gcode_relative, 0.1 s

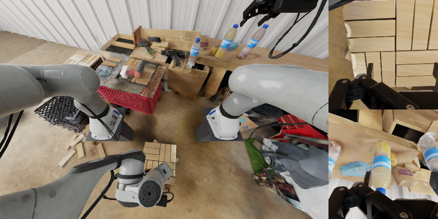R 348 -438 780, 46 1 -89, -1 100 0, 88. L -325 44 262, 8 -1 -100, 14 99 1, 88. Camera -261 1 987, 48 0 -88, 0 -100 0

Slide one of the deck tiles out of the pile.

T2 G91 G1 X-12.4 Y3.1 Z-13.8 A0.0 B0.1 C0.2 S87.6
